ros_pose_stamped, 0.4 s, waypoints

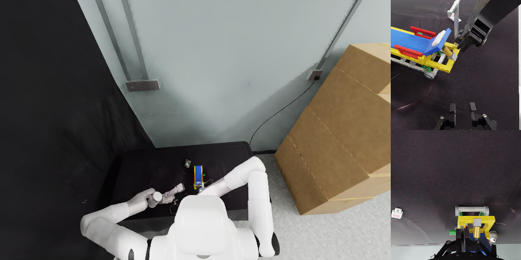R 371 -40 90, 52 -2 -86, 4 100 0, 5. L 336 80 53, 25 -73 -64, -94 -33 0, 24. Camera -58 14 1181, 67 -3 -74, -7 -100 -3
right_pose: {position: {x: 0.3708, y: -0.0403, z: 0.0900}, orientation: {x: 0.020, y: 0.963, z: -0.005, w: 0.268}}
right_gripper: {position: 0.0048}
left_pose: {position: {x: 0.3359, y: 0.0797, z: 0.0533}, orientation: {x: 0.737, y: -0.525, z: 0.346, w: 0.247}}
left_gripper: {position: 0.0239}

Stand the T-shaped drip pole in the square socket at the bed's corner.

right_pose: {position: {x: 0.3718, y: -0.0392, z: 0.0888}, orientation: {x: 0.021, y: 0.962, z: -0.003, w: 0.271}}
right_gripper: {position: 0.0000}
left_pose: {position: {x: 0.3358, y: 0.0798, z: 0.0531}, orientation: {x: 0.737, y: -0.525, z: 0.346, w: 0.247}}
left_gripper: {position: 0.0236}
